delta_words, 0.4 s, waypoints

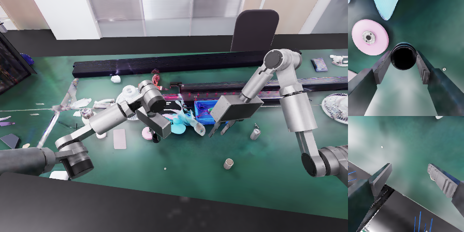R 162 536 339, -32 94 -13, 87 34 37, 55. L -87 665 402, 1 100 2, 75 1 -66, 35. Base. Head 8 52. Camera 740, 0 79 62, 100 0 0

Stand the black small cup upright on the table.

R right 0 tipaway 0 open 1 L right 103 down 23 near 67 tipaway 2 cw 10 tipright 3 close 11 B500500498 E500500
